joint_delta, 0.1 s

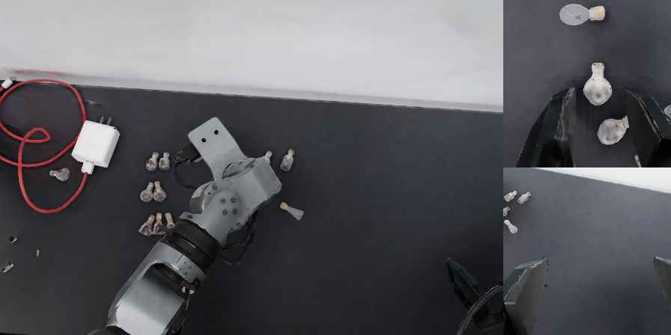R joints 5 -26 -40 -29 1 55 67, 231 -278 155, 73 32 -60, 35 -93 -6, 80. L joints -51 -4 -16 47 -71 18 76, 335 49 14, 27 25 -93, 65 -76 -2, 34. Camera 135 -12 763, 28 3 -96, 10 -100 0

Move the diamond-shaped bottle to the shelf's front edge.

L500501502499496498500466
